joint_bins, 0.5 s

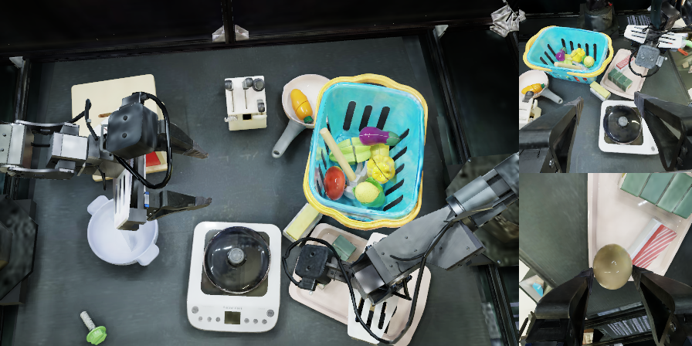R joints 24 2 28 5 62 47, -151 -195 88, -5 -8 -100, 92 -40 -1, 42. L joints -2 -22 31 7 20 -8, -4 46 291, 0 -86 -51, -100 0 0, 58. Camera -264 -16 890, 40 -2 -92, -8 -100 -1

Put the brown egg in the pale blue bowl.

115 110 130 98 104 110 62 127 128 128 128 128 128 255
